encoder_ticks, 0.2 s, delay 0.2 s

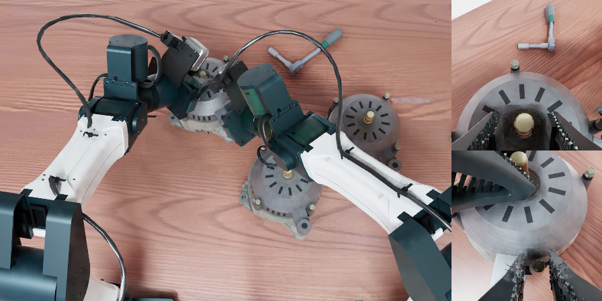R joints 39 102 67 -6 -3 -2, 378 60 142, 56 50 -66, 67 -75 -1, 19. L joints -8 94 58 -5 31 23, 422 120 161, 59 -56 -58, -69 -73 1, 31. Camera -3 1 921, 35 8 -93, 5 -100 -7
2495,3208,2810,1975,2015,2031,19,1959,3118,2704,1986,2395,2304,31

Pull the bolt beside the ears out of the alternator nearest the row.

2495,3208,2810,1975,2015,2031,18,1959,3118,2703,1987,2394,2304,0
